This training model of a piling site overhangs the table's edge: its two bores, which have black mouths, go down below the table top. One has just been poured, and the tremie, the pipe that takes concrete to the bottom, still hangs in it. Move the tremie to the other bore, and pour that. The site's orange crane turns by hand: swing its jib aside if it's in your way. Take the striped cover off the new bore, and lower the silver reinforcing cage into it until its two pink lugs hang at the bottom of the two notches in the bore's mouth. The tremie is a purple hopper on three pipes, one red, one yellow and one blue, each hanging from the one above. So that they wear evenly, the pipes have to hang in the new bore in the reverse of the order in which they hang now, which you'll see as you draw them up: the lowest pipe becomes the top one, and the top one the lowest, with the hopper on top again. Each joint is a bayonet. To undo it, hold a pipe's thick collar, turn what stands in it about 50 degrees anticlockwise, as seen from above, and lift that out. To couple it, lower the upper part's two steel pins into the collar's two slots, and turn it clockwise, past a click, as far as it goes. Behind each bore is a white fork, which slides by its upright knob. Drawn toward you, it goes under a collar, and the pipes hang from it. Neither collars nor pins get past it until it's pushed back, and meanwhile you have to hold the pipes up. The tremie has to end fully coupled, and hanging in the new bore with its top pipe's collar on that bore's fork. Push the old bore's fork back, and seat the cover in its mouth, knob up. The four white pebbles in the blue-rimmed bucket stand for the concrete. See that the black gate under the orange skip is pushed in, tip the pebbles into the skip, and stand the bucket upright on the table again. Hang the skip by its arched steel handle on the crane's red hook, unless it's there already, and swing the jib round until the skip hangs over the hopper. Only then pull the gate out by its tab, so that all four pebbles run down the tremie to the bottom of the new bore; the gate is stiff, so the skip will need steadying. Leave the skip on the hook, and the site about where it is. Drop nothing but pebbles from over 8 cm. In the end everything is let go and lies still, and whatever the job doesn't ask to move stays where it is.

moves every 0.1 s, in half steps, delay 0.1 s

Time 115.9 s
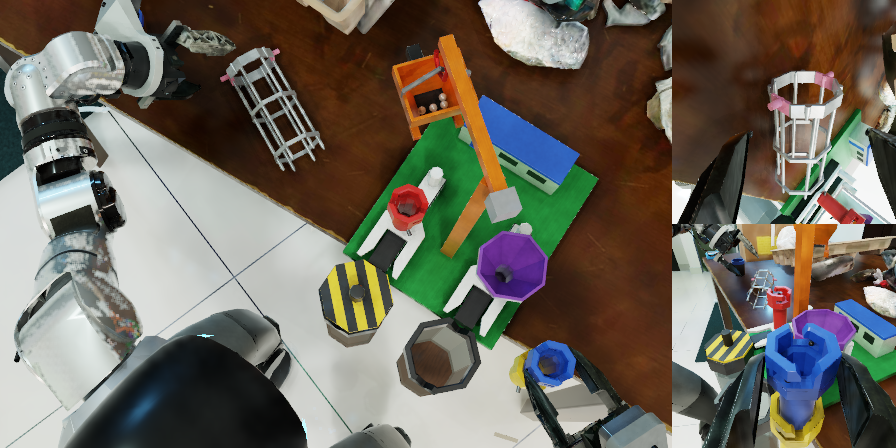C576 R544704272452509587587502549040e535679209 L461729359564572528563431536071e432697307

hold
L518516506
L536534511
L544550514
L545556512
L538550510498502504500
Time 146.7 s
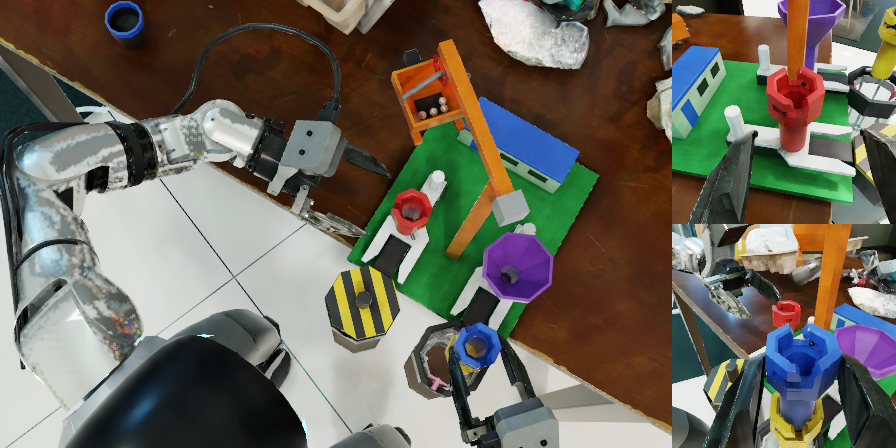C576 R527704276474508596596500526040e532672201 L507720314590525464463499407064e429687313

R490502498 L498494513
R490504498 L498492513
R490502498 L498492513
R490502498 L498494513
R490504498 L498494513
R490502498 L498494513
R490502498 L498494513
R490502498 L498494513
R490504498 L499494511
R490504498 L499496508
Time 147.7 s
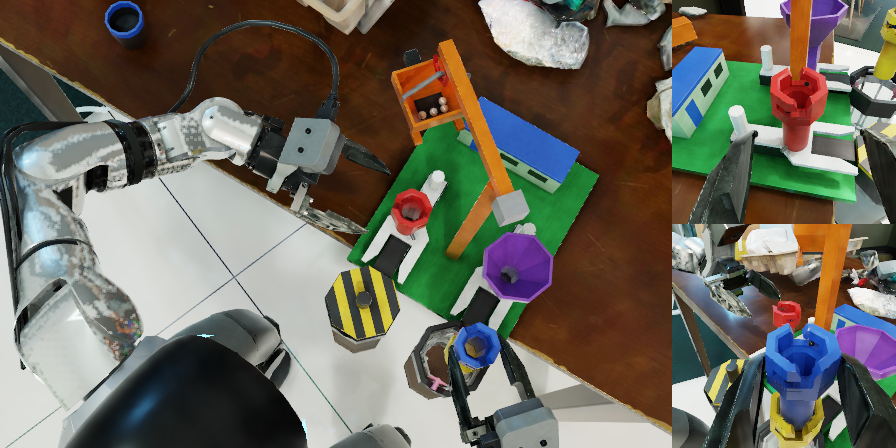C576 R527704276474508596596501526040e532672201 L506719315590525465464500407064e429687313

R492504497 L500498506
R495502497 L500498503
R495502497 L500496503
R493502498 L500496503
R495502497
R495502497
R495502497
R495502497
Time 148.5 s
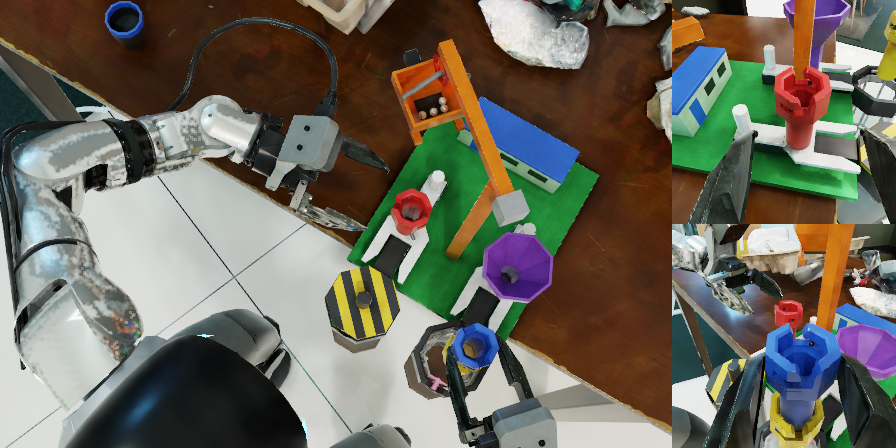C576 R527704276473508596596501527040e532672201 L506719315590525466465500407064e429687313

R496502498
R494500500
R496500498
R496500498
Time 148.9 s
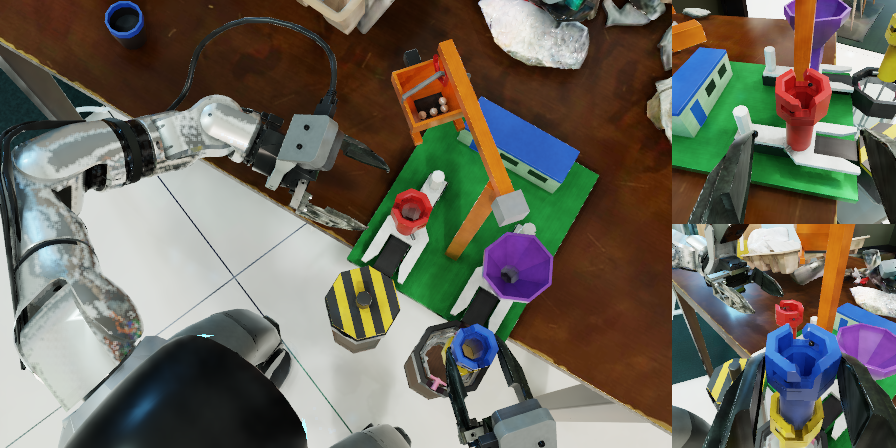C576 R526704276473508596596501527040e532672201 L506719315591525466465500406064e429687313

hold
hold
R498500501 L519506494
R498502501503500500490 L536512487
R498522501 L548518482
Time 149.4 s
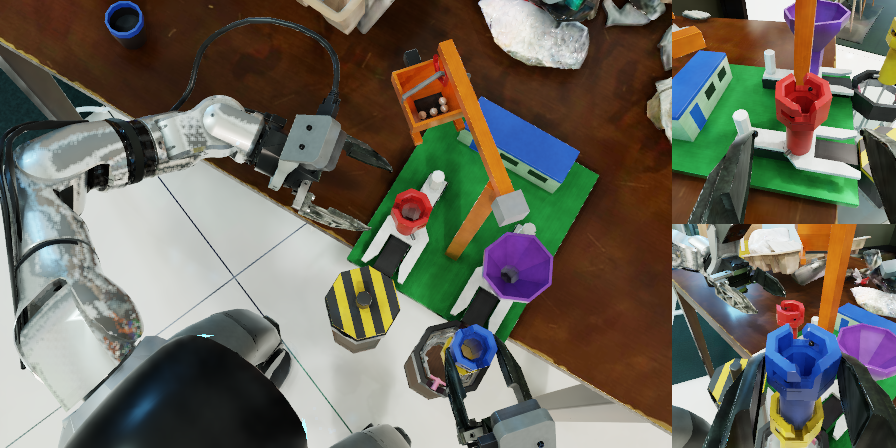C576 R526704276473508596596501527040e532673201 L508718315591524466465500407064e430688313

R498542501 L544526480501502504500
R502562499 L535522485
R502568499 L526520488
R503564500 L513516494
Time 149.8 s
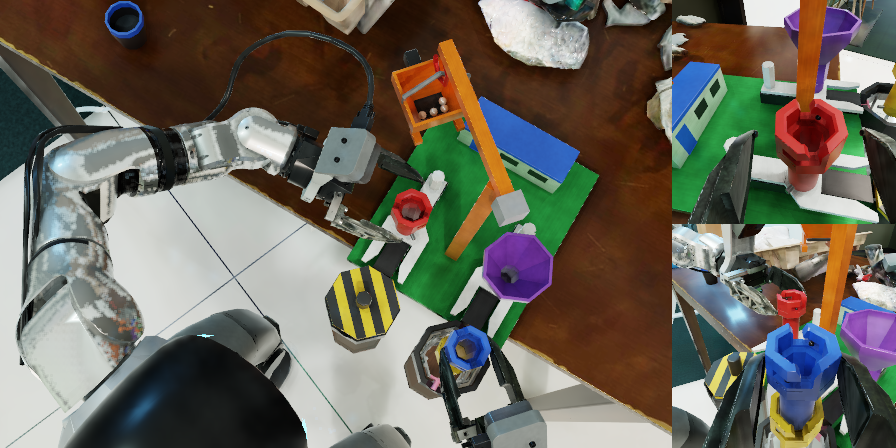C576 R526711276473506596596502526040e531680202 L516720312591523465464500407064e436690313

R502560499 L506512495
R502538499 L500508497500502503460
R502518499 L502506496500502503460
L502506496501502502460
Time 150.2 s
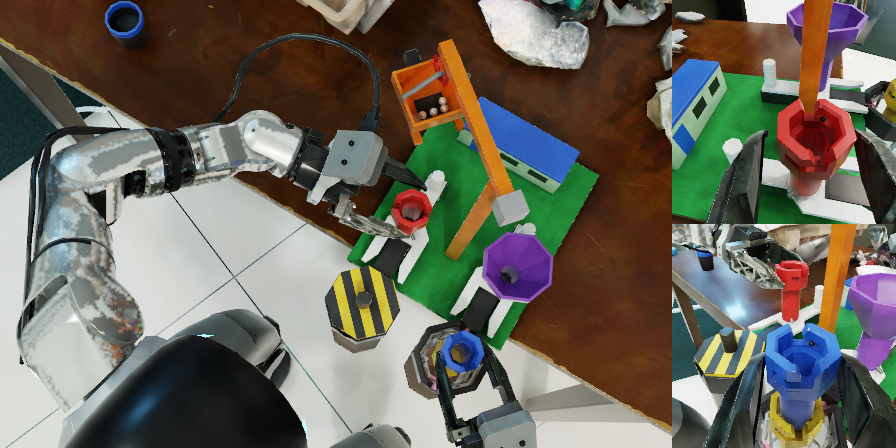C576 R526720276474507596596501526040e529687203 L517721312591524465464500407045e437691313

L502506496501502502461
L502506496501502502461
L500506494501502502461
L500506494
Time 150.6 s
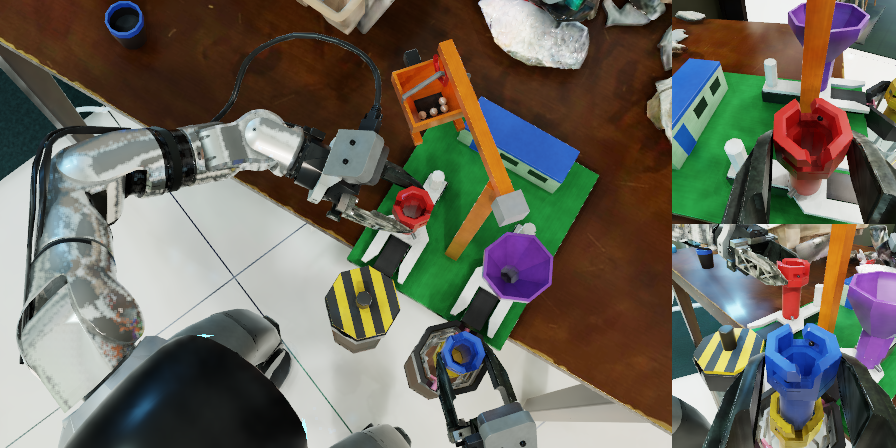C576 R526720276473507596596501527040e529687203 L517721312591524466465500407040e437691313

L500504494
L500504494
L500504494
L499474477
L496442461
L494408420
L492394393496506498490
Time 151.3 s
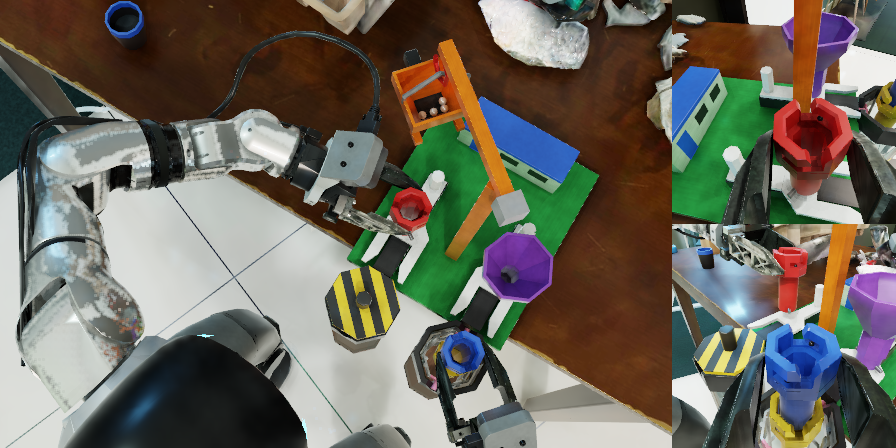C576 R526720276473507596596501527040e529687203 L516716309590527466465501406040e434687314

L506398370496506498490
L521414363497506500490
L546450367
L561482378
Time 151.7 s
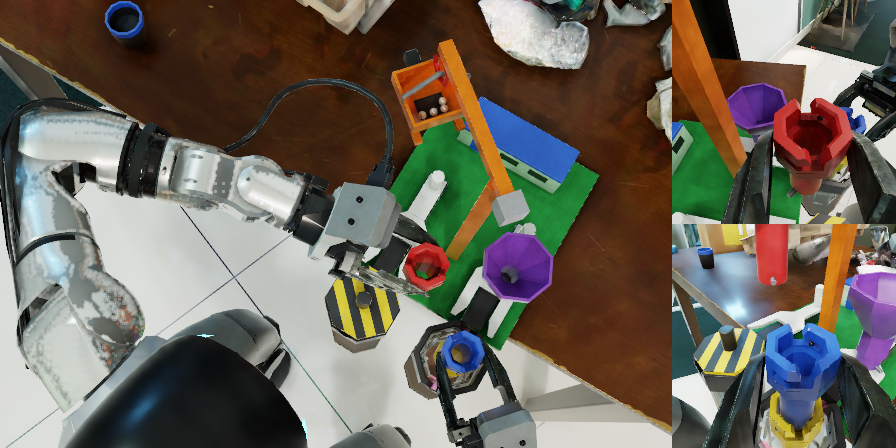C576 R526720276473507596596501527040e529687203 L519698289590524464463501407040e433681317

L551516413
L537528444
L517524483
L510512494
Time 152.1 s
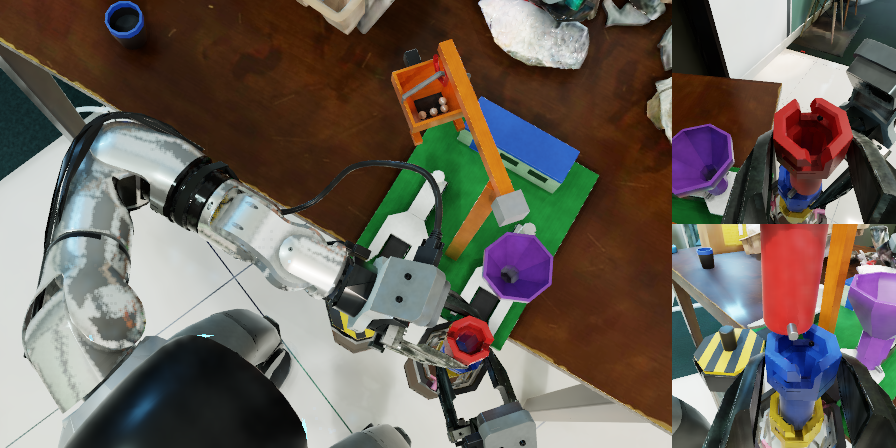C576 R526720276473507596596501527040e529687203 L527698274589525462461498408040e446687316

L503504500
hold
hold
hold
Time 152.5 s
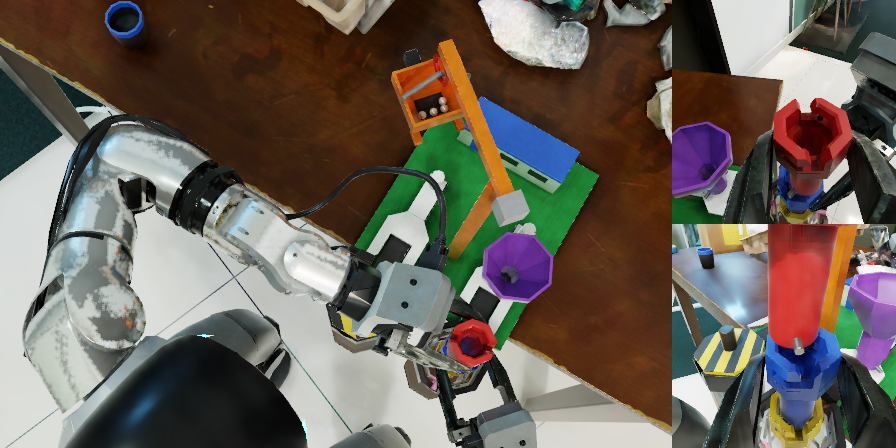C576 R526720276473507596596501527040e529687203 L528699274589526463462499407040e447687316

hold
hold
hold
hold
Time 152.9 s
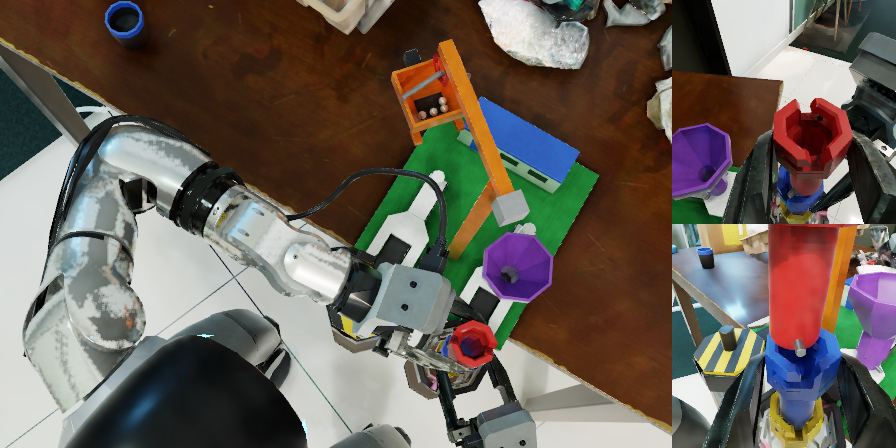C576 R526720276473507596596501527040e529687203 L528699273589526463462500408040e448688316

L503500500503502497490
L506500500506502495490
L506500500505502496490
L503498497
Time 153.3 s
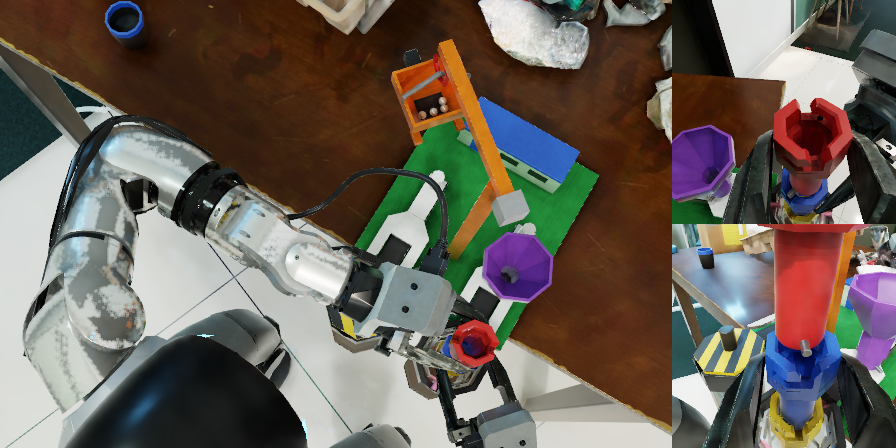C576 R526720276473507596596501527040e529687203 L528700274589526463461503408040e448688316

L502506499
L500514500
L501520502
L500524500
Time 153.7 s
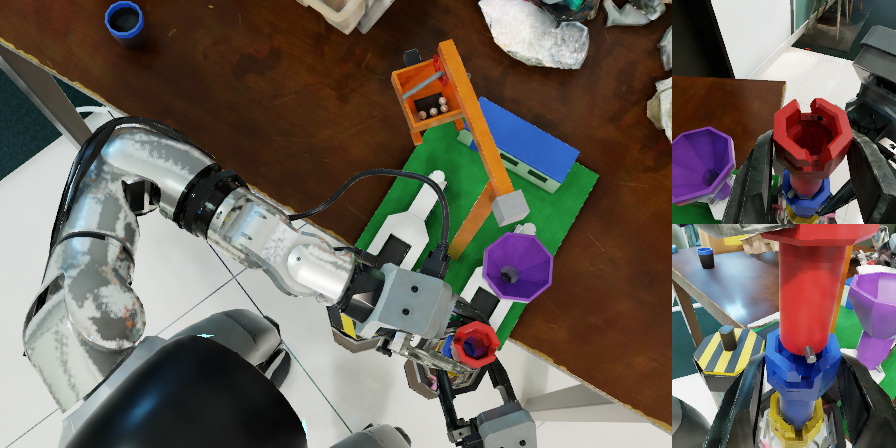C576 R526720276473507596596501527040e529687203 L529701274589526463461504408040e448688315

L500524500
L498524501
L498516501
L500508500
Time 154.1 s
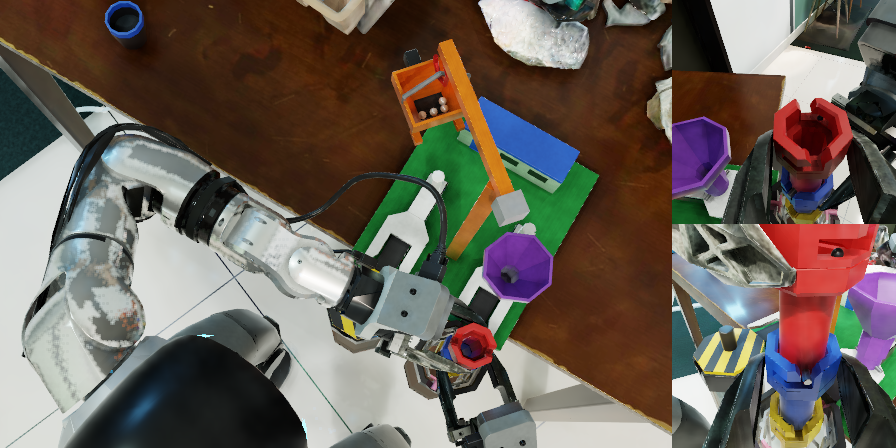C576 R526720276473507596596501527040e529687204 L529705274589525463461504408040e447690314

R499500498500490500490 L499504498498516501490
R499500498500480500490 L497504497498532501490
R497498500500472500490 L497502500498542501490
R497498500500472503490 L498502501498546501490
